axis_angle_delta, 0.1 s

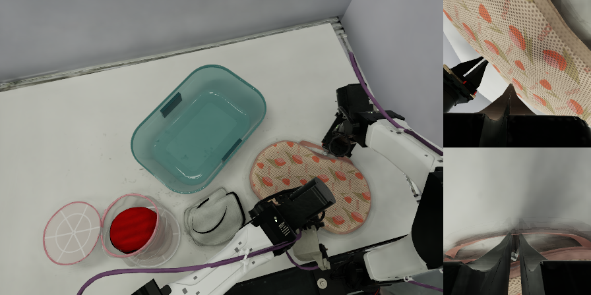R 324 -364 19, 22 -20 -95, -73 -69 -2, 9. L 218 -234 83, 10 -58 -81, 2 81 -58, 0. Camera 141 -3 792, 32 -8 -94, -25 -97 0

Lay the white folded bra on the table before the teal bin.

right position: -4.8 -2.2 0.5; rotation: -0.03 0.04 -1.00 23.5; gripper: 0.0
left position: 0.0 0.2 0.0; rotation: 0.94 -0.33 -0.12 0.3
